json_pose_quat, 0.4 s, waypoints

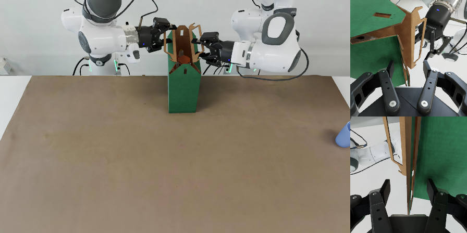R 246 -17 317, -51 82 -26, 1 -29 -96, 61. L 331 71 318, -51 -82 -26, -2 -29 96, 60. Camera 1045 -31 878, -58 3 -81, 2 100 2
{"right": {"position": [0.246, -0.017, 0.317], "rotation": [0.572, -0.777, -0.160, 0.209], "gripper": 0.061}, "left": {"position": [0.331, 0.071, 0.318], "rotation": [0.574, 0.776, -0.163, -0.205], "gripper": 0.060}}

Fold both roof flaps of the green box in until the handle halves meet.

{"right": {"position": [0.250, 0.022, 0.301], "rotation": [0.436, -0.861, -0.117, 0.233], "gripper": 0.060}, "left": {"position": [0.326, 0.040, 0.304], "rotation": [0.441, 0.860, -0.115, -0.231]}}
